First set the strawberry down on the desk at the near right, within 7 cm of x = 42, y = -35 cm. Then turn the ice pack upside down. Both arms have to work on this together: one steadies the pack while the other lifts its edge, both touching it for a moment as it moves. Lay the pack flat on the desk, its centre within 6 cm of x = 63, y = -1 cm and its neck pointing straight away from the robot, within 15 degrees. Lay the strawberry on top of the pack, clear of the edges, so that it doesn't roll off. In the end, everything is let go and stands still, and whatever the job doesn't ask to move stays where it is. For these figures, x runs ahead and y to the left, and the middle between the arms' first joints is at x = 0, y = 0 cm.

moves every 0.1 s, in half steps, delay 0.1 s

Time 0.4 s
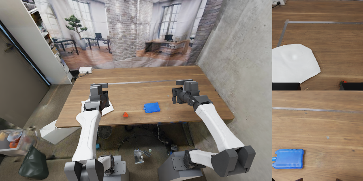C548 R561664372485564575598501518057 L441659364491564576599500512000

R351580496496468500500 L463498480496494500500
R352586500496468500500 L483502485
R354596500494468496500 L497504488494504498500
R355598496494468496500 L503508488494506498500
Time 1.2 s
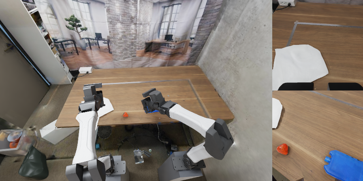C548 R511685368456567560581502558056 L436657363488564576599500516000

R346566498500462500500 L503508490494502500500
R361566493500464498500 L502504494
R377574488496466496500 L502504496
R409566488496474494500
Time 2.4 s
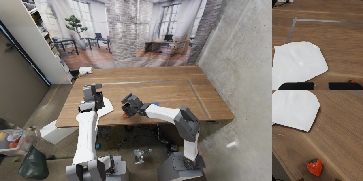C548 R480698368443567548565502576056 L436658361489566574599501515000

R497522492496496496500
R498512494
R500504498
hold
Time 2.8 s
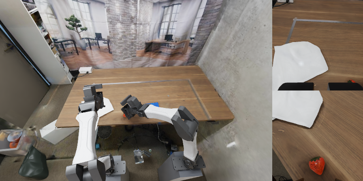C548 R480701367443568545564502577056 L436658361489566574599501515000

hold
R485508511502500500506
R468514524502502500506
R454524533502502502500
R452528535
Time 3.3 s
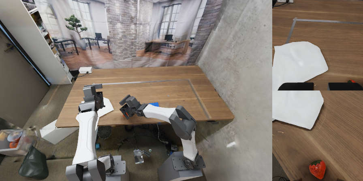C548 R475703370442568545563502578063 L436658361489566574599501515000

R468534528
R479536521
R491534513
R495528510
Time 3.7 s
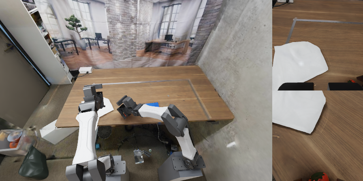C548 R471710373443569545563502578063 L436658361489566574599501515000

R497526508502502500500
R502530504
R506526502
R508520499
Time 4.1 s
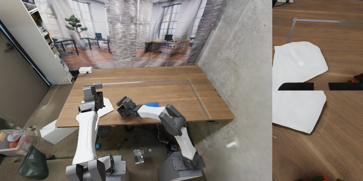C548 R470712374442568545563502578063 L436658361489566574599501515000

R510516497
R510516497
R512518495
R512518495498502496500
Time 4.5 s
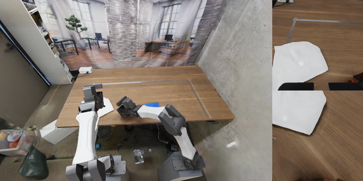C548 R470712374441567546563502578063 L436658361489566574599501515000

R510516495
R506508498
R504504500
hold
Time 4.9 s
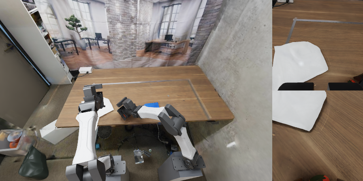C548 R471714373442568545563502578063 L436658361489566574599501515000

hold
hold
hold
R502498500498502498460
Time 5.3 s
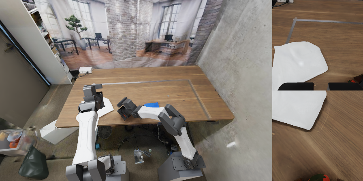C548 R471714373442568545563502578063 L436658361489566574599501515000

R506496498498502498460
R510454501500502500460
R516412503502504502464
R545374515504512506465
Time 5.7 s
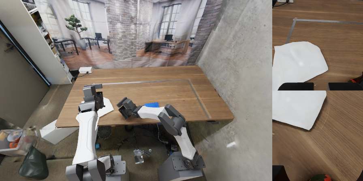C548 R471714373443569544563502578037 L436658361489566574599501515000

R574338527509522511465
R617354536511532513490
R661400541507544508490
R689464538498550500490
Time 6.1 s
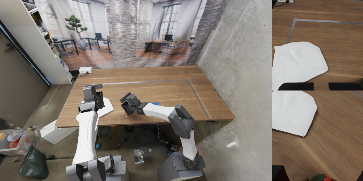C548 R484696376445564553570501571037 L436658361489566575599501515000

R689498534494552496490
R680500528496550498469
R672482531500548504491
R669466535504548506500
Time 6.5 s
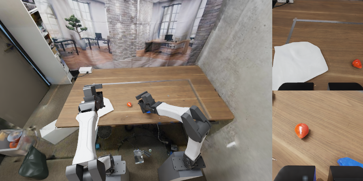C548 R515703379464572560586500551000 L436658361489566575599501515000

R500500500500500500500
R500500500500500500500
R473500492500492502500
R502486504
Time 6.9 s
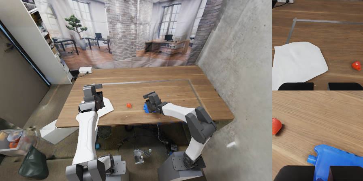C548 R521705378469573561589499546000 L436658361489566575599501515000

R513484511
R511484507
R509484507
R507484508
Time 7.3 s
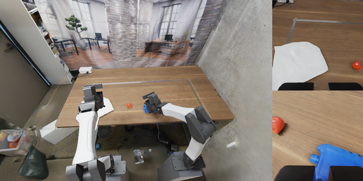C548 R522705379469573561589499545000 L436658361489566575599501515000

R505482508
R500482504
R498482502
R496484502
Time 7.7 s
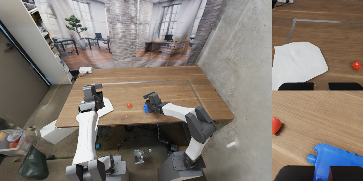C548 R523705380470573562590499544000 L436658361489566575599501515000

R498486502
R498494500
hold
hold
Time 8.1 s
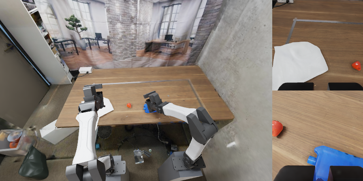C548 R523703380469571563590500544000 L436658361489566575599501515000

hold
R464484508500488502540
R429464519502478504540
R378456536504464504540
R342468542502456502532
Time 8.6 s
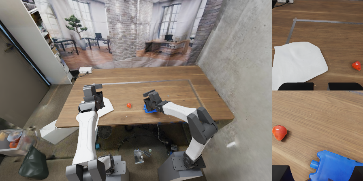C548 R516695385462566565587502549048 L436658361489566575599501515000

R339522523494452496515
R358568501485454489507
R403588490483466483500
R431582491485474483500
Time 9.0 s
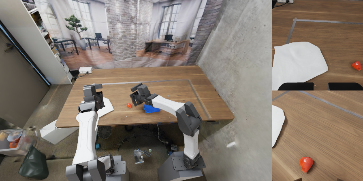C548 R491695392447563557575503566062 L436658361489566575599501515000

R463560486487484487500
R479542485491490489500
R487534485491492491500
R489534485491494491500
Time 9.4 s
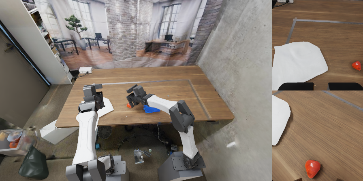C548 R488698393446565553572503570062 L436658361489566575599501515000

R489534485491494491500
R489534485491494491500
R491532485493494490500
R495528486493496492500
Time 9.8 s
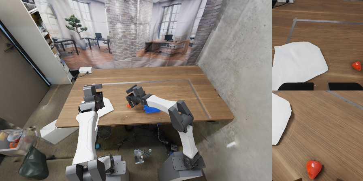C548 R487700392446567551570503571062 L436658361489566575599501515000

R499516492496498494500
hold
R500494506
R500494506
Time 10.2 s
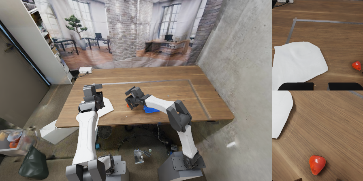C548 R486703390448570548570502572062 L436658361489566575599501515000

R500496504
R500496504
R500496504
R500496504
R500496504
R500498504
R500496504
R485496517502502502500
R468496532504502504500
R454512539
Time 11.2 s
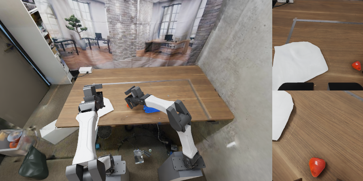C548 R484701393446568550569502572062 L436658361489566575599501515000

R454536531500500500500
R469558514
R480564501494500494500
R488554495496500496500
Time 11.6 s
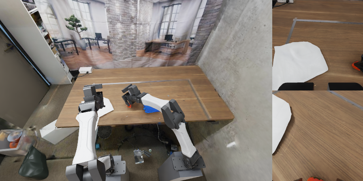C548 R479707398446568550569502572062 L436658361489566575599501515000

R488540499
R490530501500500500500
R490530501
R490526501
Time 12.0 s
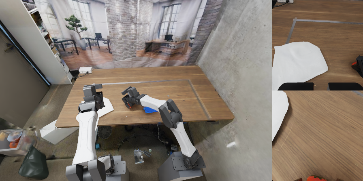C548 R479712398447570548569502572062 L436658361489566575599501515000

R490520499
R490514499
R492510499
R492512499
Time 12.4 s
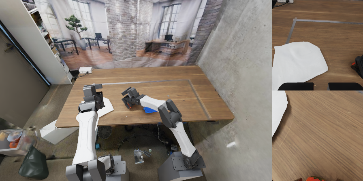C548 R478713398447570548569502572062 L436658361489566575599501515000

R492512499
R494514496
R498514494
R502514494
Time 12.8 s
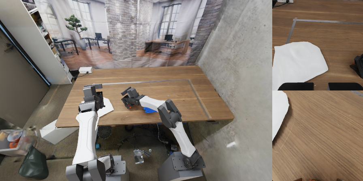C548 R477713398446568549568502573062 L436658361489566575599501515000

R506510496
R506506500
R504504500
hold
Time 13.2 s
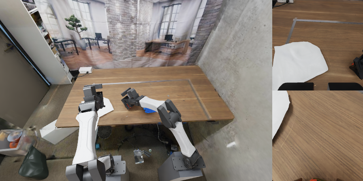C548 R477714397446569549568502573062 L436658361489566575599501515000

hold
R506502498498502498460
R508504493496502496460
R512462493498500498460
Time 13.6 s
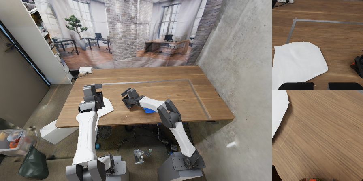C548 R477714398447569549569502573037 L436658361489566575599501515000

R516420493498500500464
R530362500504504504464
R545306509511508509464
R587304512515516513490
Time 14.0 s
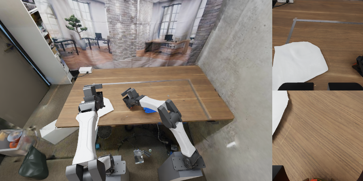C548 R480711395449572547569502572037 L436658361489566575599501515000

R632322519517524515490
R679384512511532509490
R695444509502536504490
R691480503500536500490
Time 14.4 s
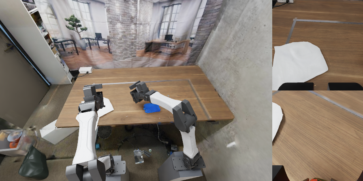C548 R503693396453567557578502562037 L436658361489566575599501515000

R678484500500532502490
R670470501506532504490
R667454507510530505490
R665446511514530507490
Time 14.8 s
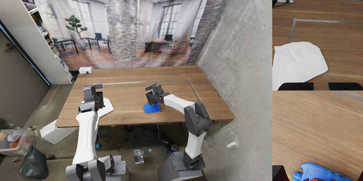C548 R533700394468574560590502544037 L436658361489566575599501515000

R665450511514528505490
R665454507512524505490
R663454503512522503490
R661450505516522503490
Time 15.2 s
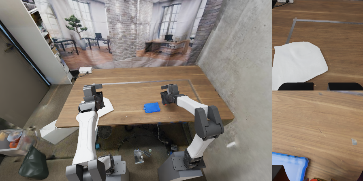C548 R563700394482574565597503524037 L436658361489566575599501515000

R661446507518522503490
R655450516522520501490
R650454524526520498490
R601486519524510496490
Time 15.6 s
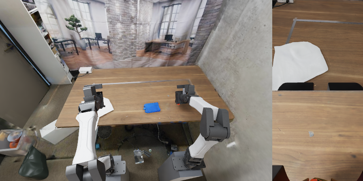C548 R591698395494571570600503506037 L436658361489566575599501515000

R557520514518502497490
R516554503508494499490
R500568500502492502490
R498552500502492502490
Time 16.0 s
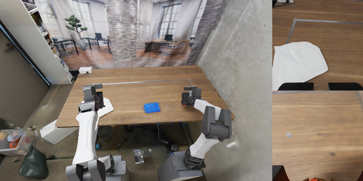C548 R598708394498570572600502501037 L436658361489566575599501515000

R499532508506492502490
R501510512508492499490
R501506512508494499490
R501498508506494500490
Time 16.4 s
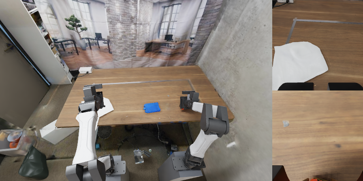C548 R598714393497570571600503502037 L436658361489566575599501515000

R500498504504494500490
hold
hold
hold
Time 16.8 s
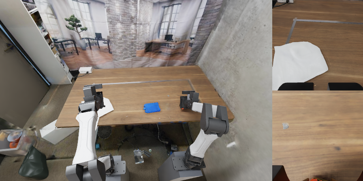C548 R598714394497569572600502502037 L436658361489566575599501515000

R500498498500494502526 L518500523512500501500
R500498496500496502526 L535498546522498501500
R500498496500498502525 L582522559526506500500
R502496496500498500506 L619538564526512498500
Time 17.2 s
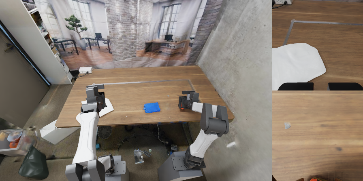C548 R597714394495569572600503504064 L442662365491562578599500511000

R502490494 L640554563524516496500
R499484492498500500500 L643556565524514494500
R497452486498500504500 L641558571524512494500
R493420482498502506500 L643568573522512495500
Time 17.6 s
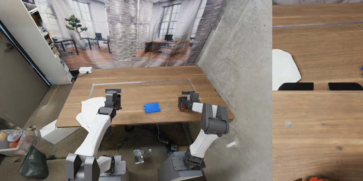C548 R597715393494570571600503506063 L468674371505557582600499495000

R473384486501502520500 L643580565516514495500
R454352499510504533500 L640584557514514495500
R404366504512502557500 L623578548510512497500
R361396495509498580500 L611574541508512497500
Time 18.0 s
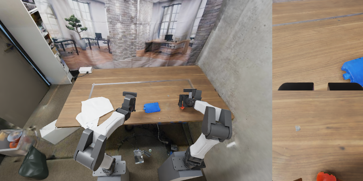C548 R592700392486567573599515506063 L492691377515556581598499482000

R328432479502494592500 L580554533506506500500
R310450470498490596500 L558536528506504500500
R317464462496488588500 L536508526508500497500
R337462465495490580500 L522490527510498495500
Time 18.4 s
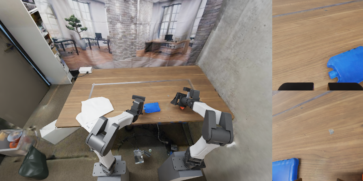C548 R567700387456558569583555507063 L502701378519558579597500476000

R378460476498494562500 L516482525510496495500
R409462482499496546500 L513486521508496497500
R446460498504500528500 L511490519506496498500
R468462506505502518500 L511490517
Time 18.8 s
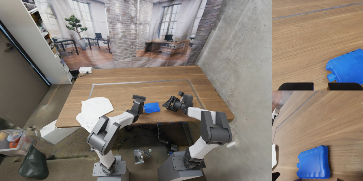C548 R552700381441549565567574505063 L502700380519556581597500477000

R483466509507502510500 L511492513
R487470509507502508500 L507496508
R486474505506500506500 L504500502
R486476505504500504500 L500504500
